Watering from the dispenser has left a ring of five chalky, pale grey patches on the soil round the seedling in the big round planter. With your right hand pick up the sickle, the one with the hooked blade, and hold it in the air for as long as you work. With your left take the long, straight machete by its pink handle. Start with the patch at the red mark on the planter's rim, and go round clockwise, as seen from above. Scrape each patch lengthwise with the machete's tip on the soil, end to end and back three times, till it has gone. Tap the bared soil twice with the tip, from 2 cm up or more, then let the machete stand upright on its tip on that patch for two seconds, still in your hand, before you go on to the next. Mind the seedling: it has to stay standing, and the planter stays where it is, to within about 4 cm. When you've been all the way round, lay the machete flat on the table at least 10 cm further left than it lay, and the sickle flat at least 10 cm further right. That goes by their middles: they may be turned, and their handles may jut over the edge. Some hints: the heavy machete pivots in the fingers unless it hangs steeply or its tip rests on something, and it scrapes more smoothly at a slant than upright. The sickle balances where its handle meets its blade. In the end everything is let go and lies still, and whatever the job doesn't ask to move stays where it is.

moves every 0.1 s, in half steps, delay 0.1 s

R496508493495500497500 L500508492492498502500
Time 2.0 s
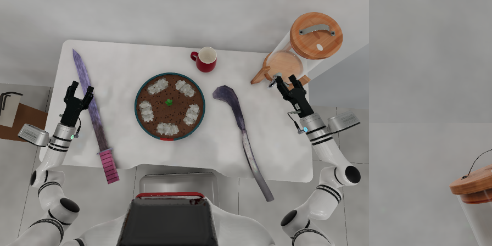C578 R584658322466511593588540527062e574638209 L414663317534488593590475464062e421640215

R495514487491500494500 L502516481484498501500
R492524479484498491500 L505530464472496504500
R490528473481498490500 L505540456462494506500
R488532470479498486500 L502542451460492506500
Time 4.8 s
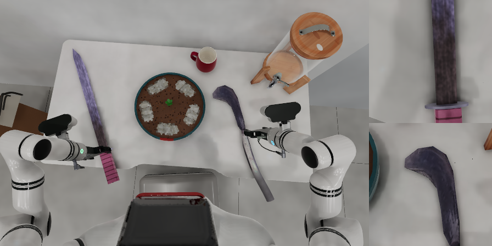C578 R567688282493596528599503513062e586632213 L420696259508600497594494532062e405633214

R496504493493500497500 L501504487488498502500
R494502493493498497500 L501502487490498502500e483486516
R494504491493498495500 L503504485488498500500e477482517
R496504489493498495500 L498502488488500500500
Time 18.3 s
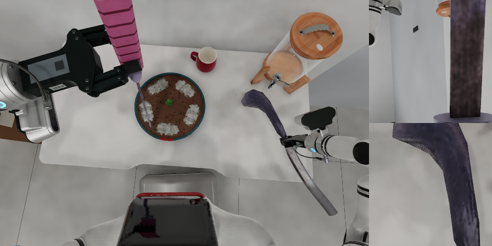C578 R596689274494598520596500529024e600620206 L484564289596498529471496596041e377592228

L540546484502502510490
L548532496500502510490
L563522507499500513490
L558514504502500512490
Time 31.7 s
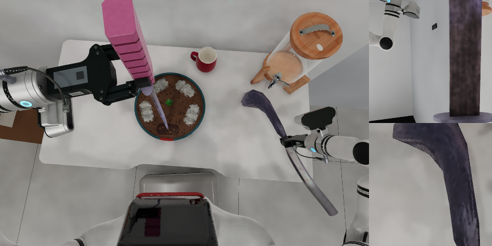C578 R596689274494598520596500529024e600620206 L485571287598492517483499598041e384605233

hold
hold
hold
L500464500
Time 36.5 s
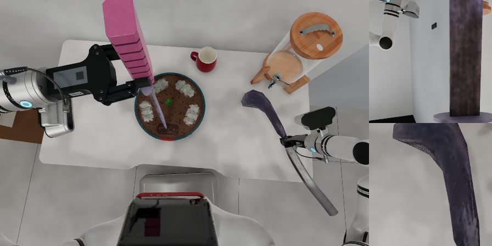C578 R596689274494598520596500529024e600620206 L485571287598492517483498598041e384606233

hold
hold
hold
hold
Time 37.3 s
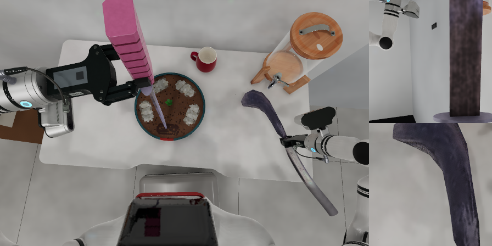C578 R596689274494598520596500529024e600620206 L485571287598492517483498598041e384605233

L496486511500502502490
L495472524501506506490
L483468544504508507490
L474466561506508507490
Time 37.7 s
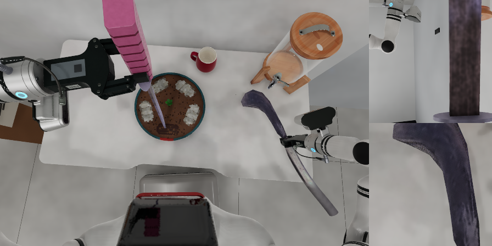C578 R596689274494598520596500529024e600620206 L484571290599497514486499599041e385602237

L475466556505504503490
L480474551505506503490
L478484560505508503490
L482486559505506503490
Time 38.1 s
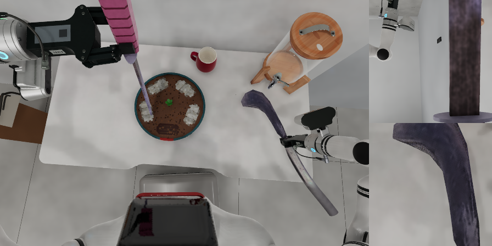C578 R596689274494598520596500529024e600620206 L478570302600503510491497600041e389593249

L505498546505508505490
L521516543506510507490
L521508532505506503490
L541510510504504509490
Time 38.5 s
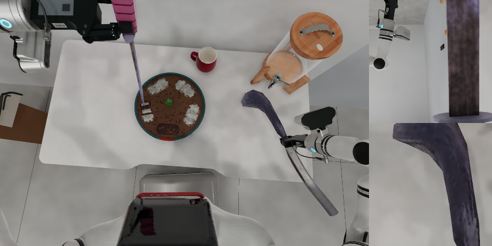C578 R596689274494598520596500529024e600620206 L479573312600507504497495600042e398585260

L560514496505504513490
L562514495505502513490
L560518496505502513490
L564520493505502515490
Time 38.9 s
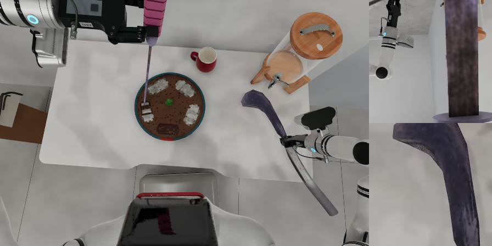C578 R596689274494598520596500529024e600620206 L491575310599515501500494600042e402584263

L560520494505502513490
L558522494505502513490
L562526493505502515490
L557524490505504513490
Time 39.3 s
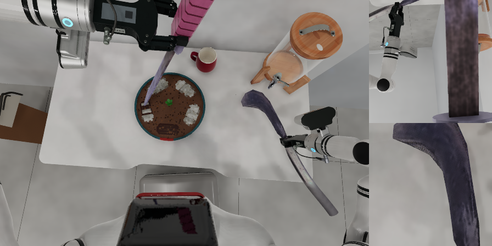C578 R596689274494598520596500529024e600620206 L504579307597524499503493600042e406582265

L555526491505504513490
L561530489505502515490
L555528489507502515490
L553530489507502513490
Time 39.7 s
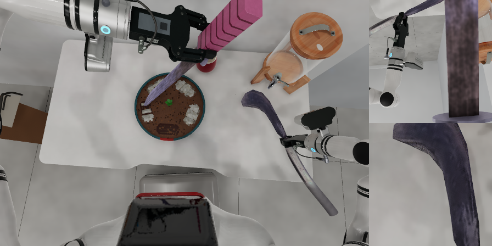C578 R596689274494598520596500529024e600620206 L515584304594533496507492599042e412580268

L557534488505502515490
L552532487505504513490
L553532491507502513490
L558536494507500515490
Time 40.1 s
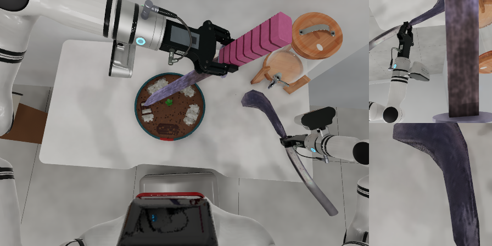C578 R596689274494598520596500529024e600620206 L526590301591541495509491599042e418578270

L552534493507500513490
L551534498507500513490
L557532498507498513490
L555526497506498511490
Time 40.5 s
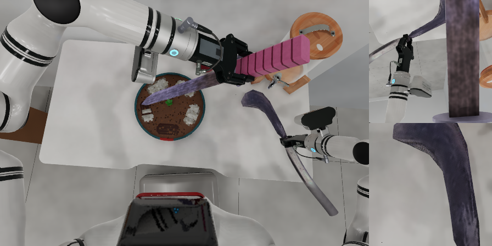C578 R596689274494598520596500529024e600620206 L536600300586552497510489599042e426576272

L558522496506500509490
L563526497504498509490
L558522496506498507490
L540502467
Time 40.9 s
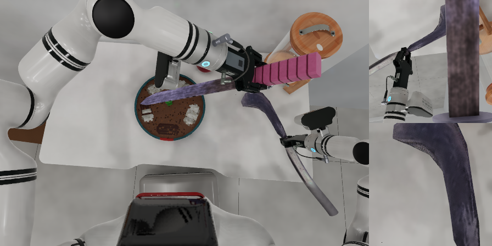C578 R596689274494598520596500529024e600620206 L545607298581559499510488599042e434574273

L527486443
L521480432501502494490
L518480441
L518480439
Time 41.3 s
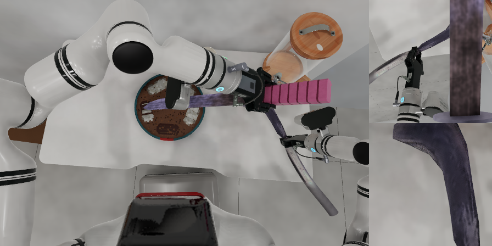C578 R596689274494598520596500529024e600620206 L549609287580560499510488599041e434573273

L519480433
L520480430
L521480432
L510478490503502495490
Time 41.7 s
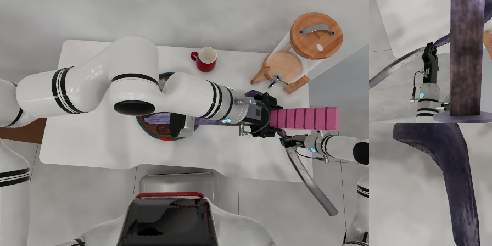C578 R596689274494598520596500529024e600620206 L551609273580560499509489599041e433570273

L498478549503502495490
L491482575501498496490e496530503
L489486568e501528504
L491488565
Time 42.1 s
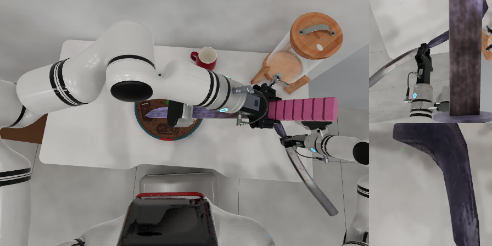C578 R596689274494598520596500529024e600620206 L550608281580560499511487599041e433572273

L490488569
L489486568
L490486569
L492486569
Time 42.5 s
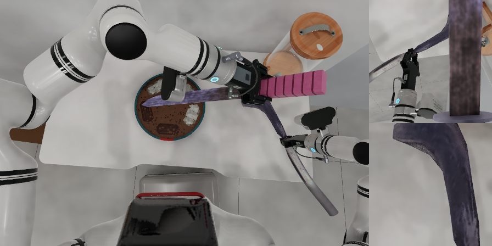C578 R596689274494598520596500529024e600620206 L546609297580560499511488599041e435574273

L507484507
L522484448
L524482428501502494490
L521482443503498493490
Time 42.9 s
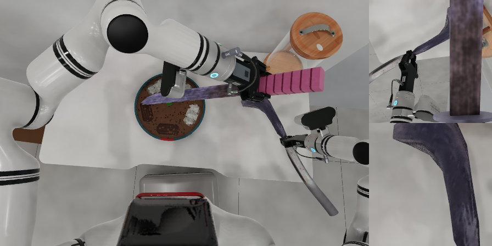C578 R596689274494598520596500529024e600620206 L547609293579561498511488599041e436574273

L522482440503498493490
L524480436
L522480438
L525480434
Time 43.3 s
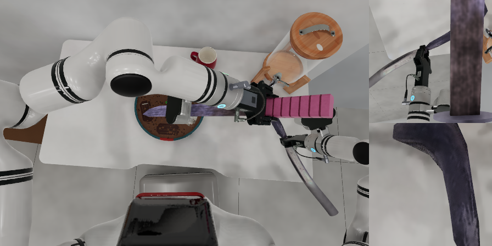C578 R596689274494598520596500529024e600620206 L550609279580560500509488599041e433572273

L525480434
L511478492
L498478549e500522502
L491482577e498528502
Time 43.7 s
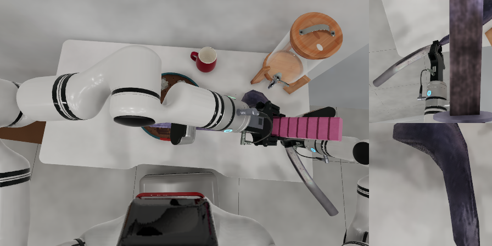C578 R596689274494598520596500529024e600620206 L551609273580560499511487599041e434570273

L489488568
L489488568
L490486569
L491486567
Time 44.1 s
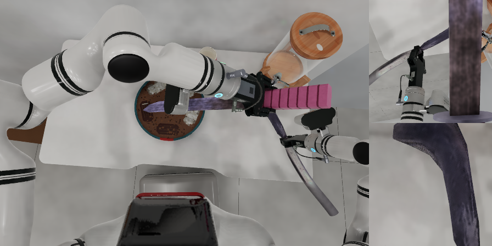C578 R596689274494598520596500529024e600620206 L548609290580560500510487599041e434575273

L491486567
L491486567
L506484509
L520482451
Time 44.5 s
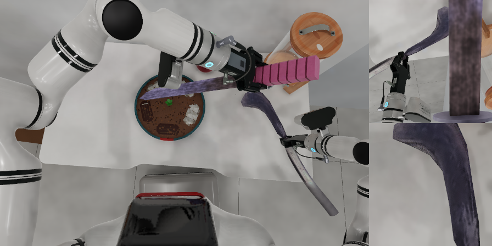C578 R596689274494598520596500529024e600620206 L545609300580560500509487599041e436576273

L524482430
L522482440
L522482438
L524480436
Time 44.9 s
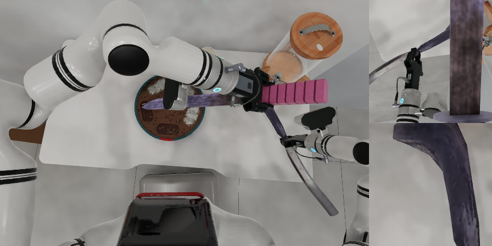C578 R596689274494598520596500529024e600620206 L548609287580560500510488599041e434575273

L522480438
L525480436
L525480434e514490499
L511478492e506506501
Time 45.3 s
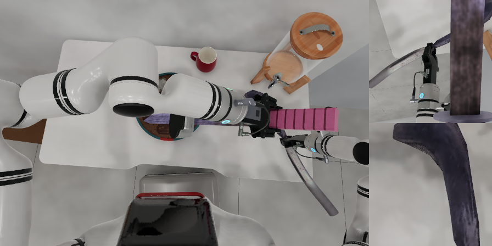C578 R596689274494598520596500529024e600620206 L551609274580560500509488599041e433572273

L497480546
L491482575
L490486569
L491486567
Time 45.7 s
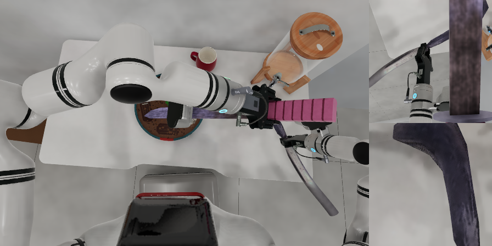C578 R596689274494598520596500529024e600620206 L550608281580560500510487599041e434574273

L490486569
L489486568
L490486569
L491486567
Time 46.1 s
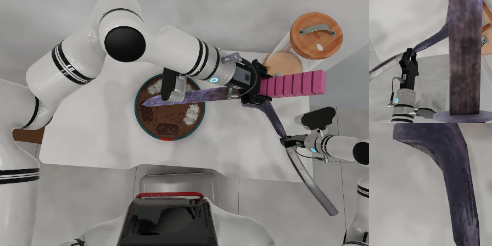C578 R596689274494598520596500529024e600620206 L546609295580560499510487599041e434576273

L474452534497498486490
L453422501495496476490
L436408495494492471490
L429414500494490473490
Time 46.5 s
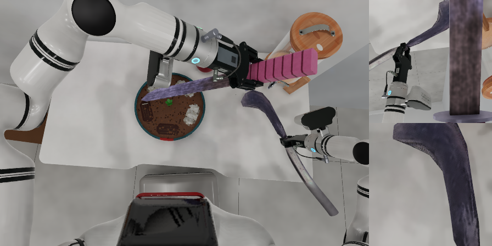C578 R596689274494598520596500529024e600620206 L537599299586551499507489599041e426578272

L424420499494490473490
L422424496496490470490
L426436505497492474490
L431446512495492476490
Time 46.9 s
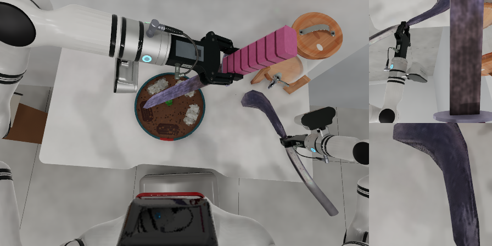C578 R596689274494598520596500529024e600620206 L522587298593536502501491600041e410583267

L445456511496494482490
L444460514496494482490
L438460515498494482490
L440462518498494482490
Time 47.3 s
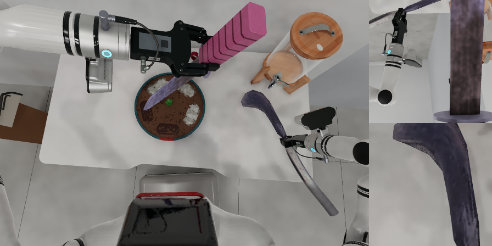C578 R596689274494598520596500529024e600620206 L511582300596528505497493600041e403587263

L439466519498494482490e477526478
L434466518498494482490
L438470517496494482490
L438468515499494484490
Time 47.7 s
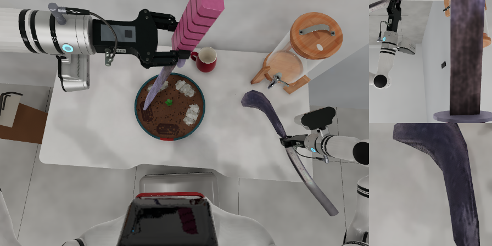C578 R596689274494598520596500529024e600620206 L498577303598517508493494600041e397592257

L433464512499494484490
L437464511499496484490
L439458511499496484490
L435452509500494482490
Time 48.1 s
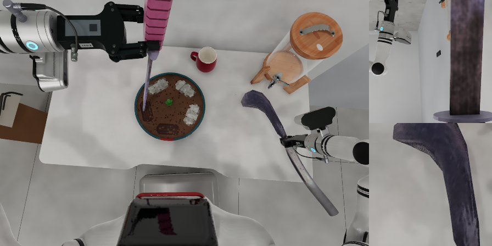C578 R596689274494598520596500529024e600620206 L485573305599509510490497599041e393594253

L438450509503494483490
L442458508501494484490
L448462505503494485490
L452464506503496485490
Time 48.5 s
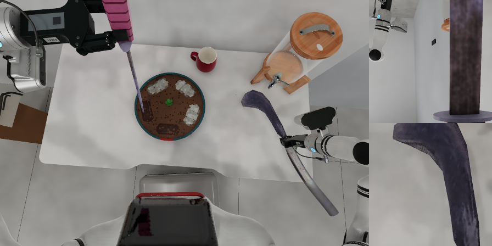C578 R596689274494598520596500529024e600620206 L474569305599501513487499599041e391595250

L460466506503496487490
L468468503502496489490
L474470501502498491490
L476474503502498491490
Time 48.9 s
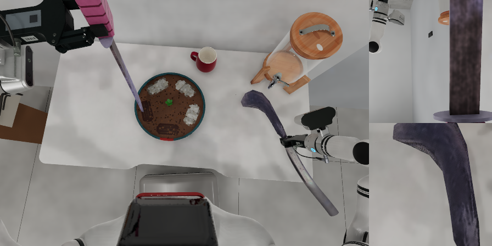C578 R596689274494598520596500529024e600620206 L468567306599498515485500599041e390595249

L480474502504498491490
L482474502504498491490
L482474502504496491490
L480474502504496491490
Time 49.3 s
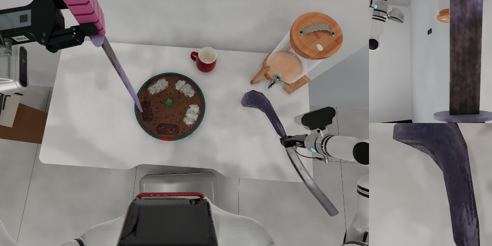C578 R596689274494598520596500529024e600620206 L465567306599496516484500599041e389596248

L484474503504498491490
L490476502503498493490
L496476501503500493490
L496476501503500493490
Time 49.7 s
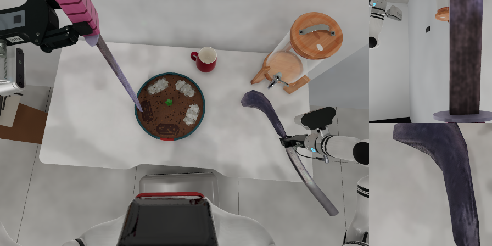C578 R596689274494598520596500529024e600620206 L463566306598495516484500599041e389596247

L496476503505498495490
L498476500505498495490
L498482502
L498492500
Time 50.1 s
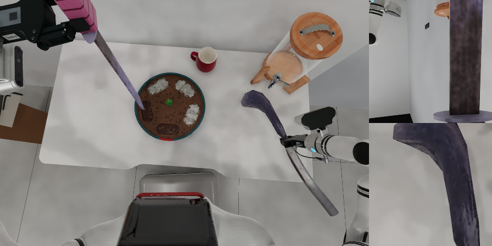C578 R596689274494598520596500529024e600620206 L463564306598492517483499599041e389596247

L498496502
L498496502
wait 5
L500524500
L500546500
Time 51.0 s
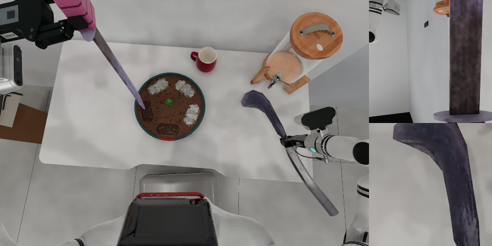C578 R596689274494598520596500529024e600620206 L463564306598491517483498598041e389597247

L500552500
L504544497
L503524495
L502512498
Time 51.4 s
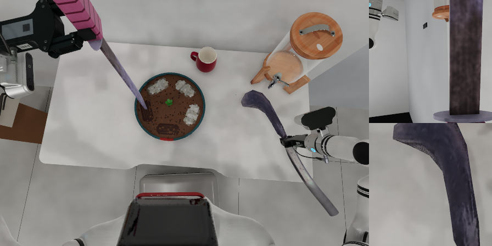C578 R596689274494598520596500529024e600620206 L463571306598490517482498598041e389599246

L502470498
L502428498
L502470498
L500536500
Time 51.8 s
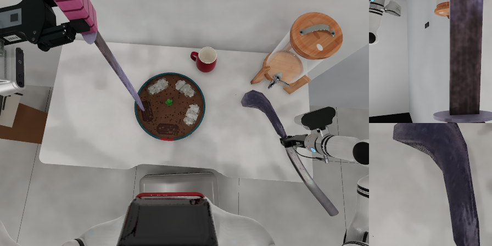C578 R596689274494598520596500529024e600620206 L463563306598491517483498599041e389597247

L500570502
L502548498
L502520498
L504512497
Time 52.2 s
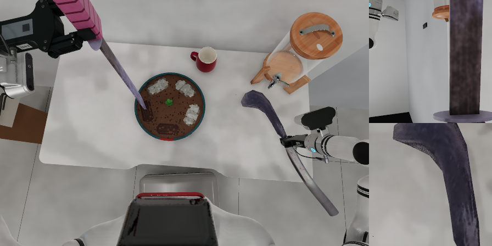C578 R596689274494598520596500529024e600620206 L463570307598491517482498598041e389600246

L504470497
L502428498
L502456498
L500504500
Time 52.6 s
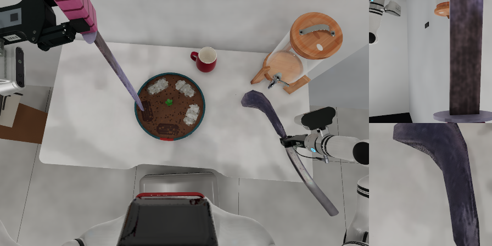C578 R596689274494598520596500529024e600620206 L463563306598491517483499599041e389597247

L502542500
L502534498
L502526498
L502522500
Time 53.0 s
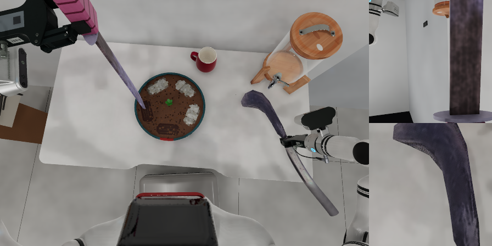C578 R596689274494598520596500529024e600620206 L463567306598491517482498598041e389598246

L502520498
L502520498
L502522498
L502524498
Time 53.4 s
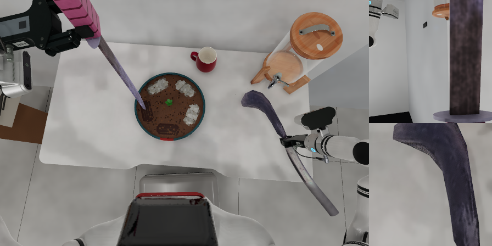C578 R596689274494598520596500529024e600620206 L463569307598491518482498598041e389600246

L502518498
L502512498
L502508498
L502508498
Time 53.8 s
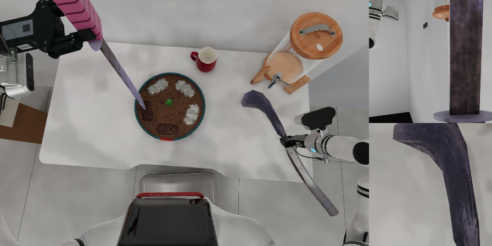C578 R596689274494598520596500529024e600620206 L463571306598491517482498598041e389601246

L502510498
L502508498
L502508498
L502508498
L502506500
L502506500
L500506500
L500506500
L500504500
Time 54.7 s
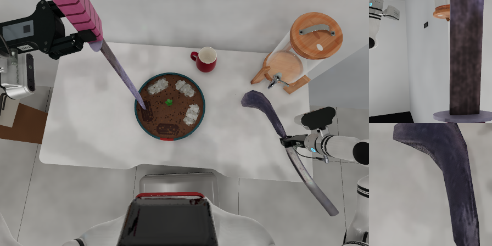C578 R596689274494598520596500529024e600620206 L463571306598491517483498598041e389601246

L500504500
L500504500
L500504502
L500504500
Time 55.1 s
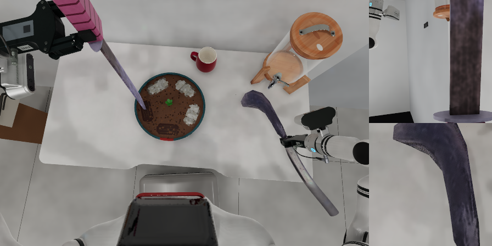C578 R596689274494598520596500529024e600620206 L463571306598491517483498598041e389601246

L500504500
L500504500
L500504500
L500504500
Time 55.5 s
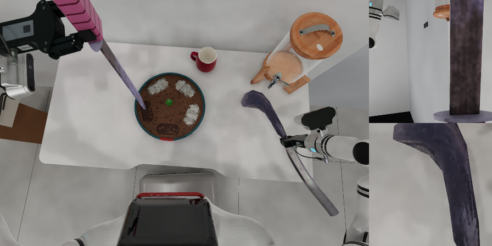C578 R596689274494598520596500529024e600620206 L463571306598491517483498598041e389601246

L500504500
L500504500
L500504500
L500504500
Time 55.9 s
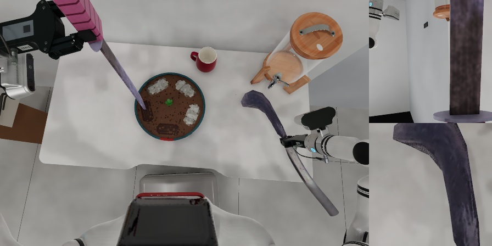C578 R596689274494598520596500529024e600620206 L463571306598491517483498598041e389601246

L500504500
L500504500
L500504500
L500504500
